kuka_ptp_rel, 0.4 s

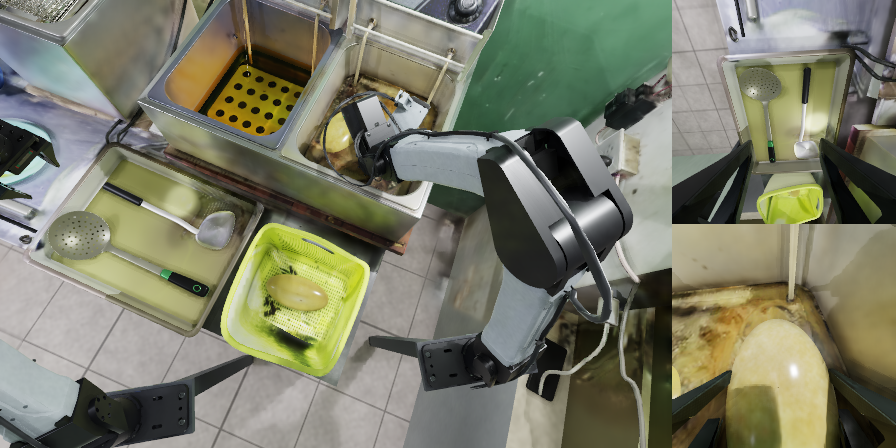R joints 22 120 67 -8 43 50, 453 -243 203, 58 -51 -64, -64 -77 2, 87. L joints 18 128 108 -69 -2 -39, 413 441 245, 0 3 -100, 84 -55 -1, 68. Camera 88 -12 801, 30 -11 -95, -14 -99 7

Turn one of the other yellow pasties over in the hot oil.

R: PTP_REL {A1 -0.07, A2 0.04, A3 0.02, A4 0.19, A5 -0.08, A6 -0.09}
R: GRIP(78.1)
L: GRIP(68.7)
